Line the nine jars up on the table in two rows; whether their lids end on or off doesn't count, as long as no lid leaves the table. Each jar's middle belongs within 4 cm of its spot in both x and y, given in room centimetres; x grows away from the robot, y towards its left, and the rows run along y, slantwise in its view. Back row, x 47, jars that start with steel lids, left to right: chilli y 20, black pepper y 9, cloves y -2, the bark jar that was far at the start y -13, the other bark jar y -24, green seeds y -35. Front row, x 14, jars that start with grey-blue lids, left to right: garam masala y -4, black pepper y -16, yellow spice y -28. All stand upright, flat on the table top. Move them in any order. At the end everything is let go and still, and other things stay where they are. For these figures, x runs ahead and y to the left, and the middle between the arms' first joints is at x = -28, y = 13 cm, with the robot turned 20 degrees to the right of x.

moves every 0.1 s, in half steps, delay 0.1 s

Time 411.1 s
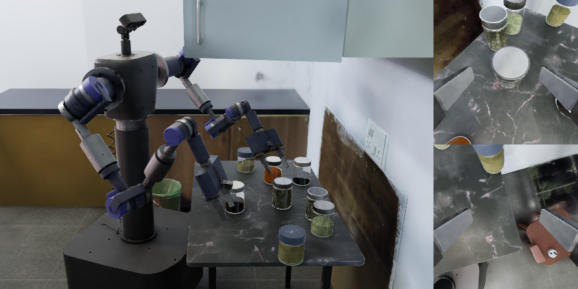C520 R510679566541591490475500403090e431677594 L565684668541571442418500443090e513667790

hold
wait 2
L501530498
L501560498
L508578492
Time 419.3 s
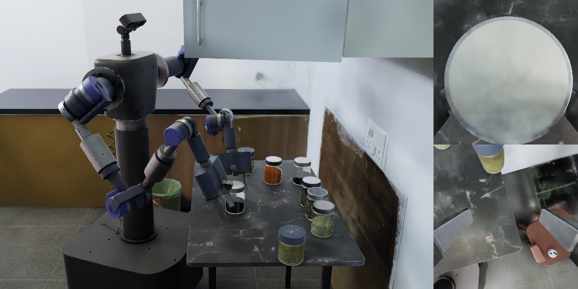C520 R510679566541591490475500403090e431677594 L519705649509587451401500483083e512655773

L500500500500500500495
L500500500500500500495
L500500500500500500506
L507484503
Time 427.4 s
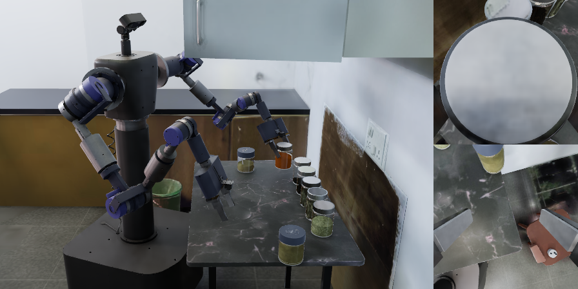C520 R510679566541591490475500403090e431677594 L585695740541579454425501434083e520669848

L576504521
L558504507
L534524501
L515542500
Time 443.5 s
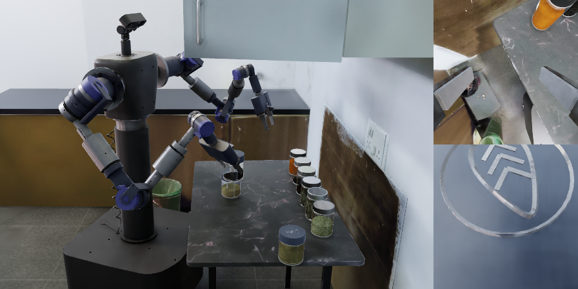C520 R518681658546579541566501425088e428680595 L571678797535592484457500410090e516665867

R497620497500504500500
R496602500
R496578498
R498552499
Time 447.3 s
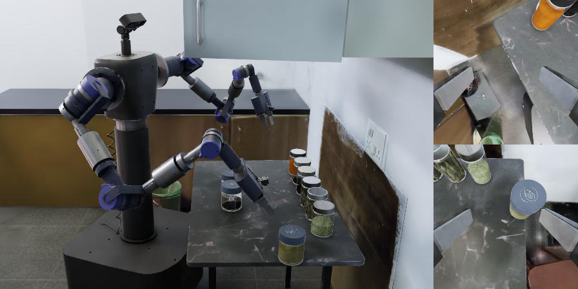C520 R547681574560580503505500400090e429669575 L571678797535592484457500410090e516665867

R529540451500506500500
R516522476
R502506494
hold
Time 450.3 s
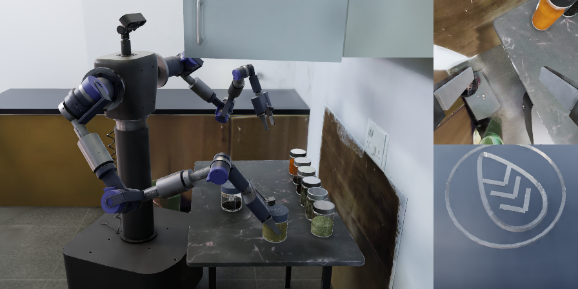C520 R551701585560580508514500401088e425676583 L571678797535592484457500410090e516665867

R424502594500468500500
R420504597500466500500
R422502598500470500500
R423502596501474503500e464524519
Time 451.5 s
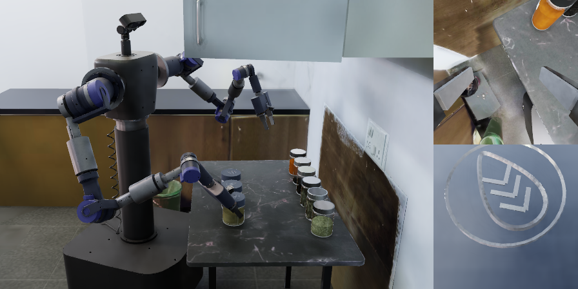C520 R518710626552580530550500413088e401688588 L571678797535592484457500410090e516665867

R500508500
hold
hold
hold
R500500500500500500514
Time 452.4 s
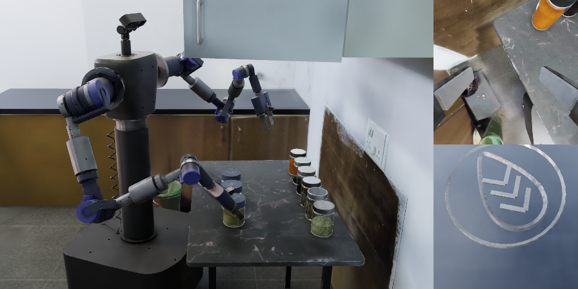C520 R518711626553580530550500413090e400688588 L571678797535592484457500410090e516665867

hold
R478490486
R454480474
R444456468
R442436463
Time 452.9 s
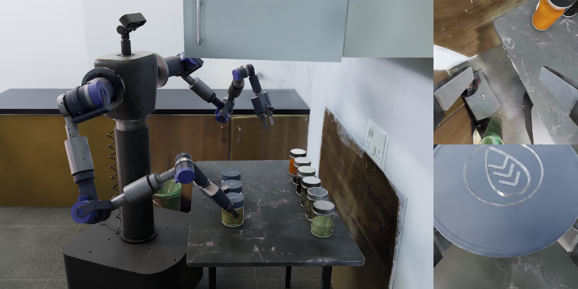C520 R512708624553579531551500414090e397688586 L571678797535592484457500410090e516665867

R450410470
R461392475
R474410480
R480430485
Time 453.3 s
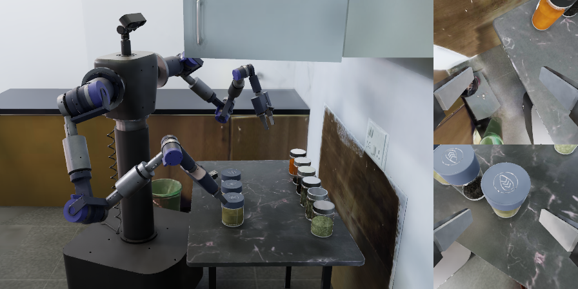C520 R502689618552579531550500414090e397684578 L571678797535592484457500410090e516665867

R490464494
R499490497
hold
hold
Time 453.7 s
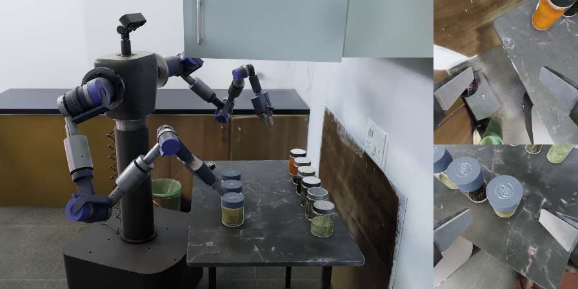C520 R500682616553579531550500414090e400681576 L571678797535592484457500410090e516665867

hold
hold
hold
hold
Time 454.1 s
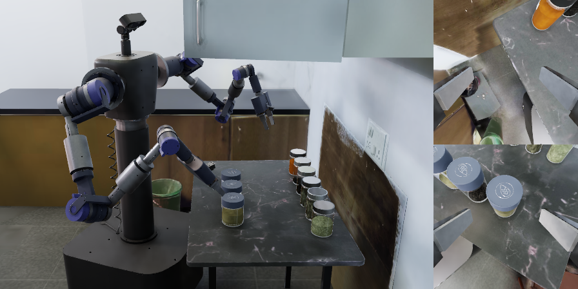C520 R500682616553579531550500414090e400681576 L571678797535592484457500410090e516665867

hold
hold
hold
hold
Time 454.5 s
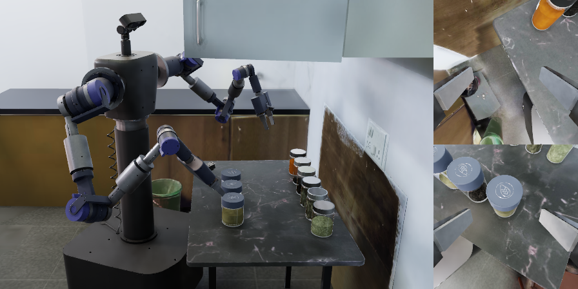C520 R500682616553579531550500414090e400681576 L571678797535592484457500410090e516665867

hold
hold
hold
hold
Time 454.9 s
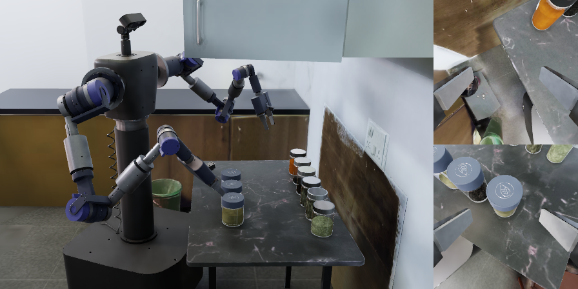C520 R500682616553579531550500414090e400681576 L571678797535592484457500410090e516665867

done
